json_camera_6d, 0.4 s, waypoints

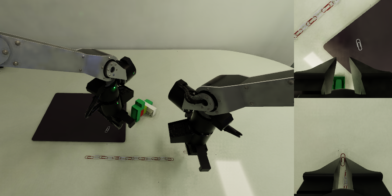R 129 161 441, -1 70 71, 3 71 -70, 8. L -105 92 496, 0 69 72, -78 -45 43, 25. Camera 469, 1 -69 -72
{"right": {"position": [0.129, 0.161, 0.441], "rotation": [1.000, -0.015, 0.026, 0.029, 0.713, -0.700], "gripper": 0.008}, "left": {"position": [-0.105, 0.092, 0.496], "rotation": [-0.621, 0.564, -0.544, -0.783, -0.450, 0.429], "gripper": 0.025}}

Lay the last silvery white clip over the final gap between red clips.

{"right": {"position": [0.126, 0.164, 0.440], "rotation": [1.000, 0.021, -0.006, -0.019, 0.721, -0.693], "gripper": 0.003}, "left": {"position": [-0.115, 0.090, 0.503], "rotation": [-0.544, 0.602, -0.584, -0.839, -0.399, 0.370], "gripper": 0.028}}
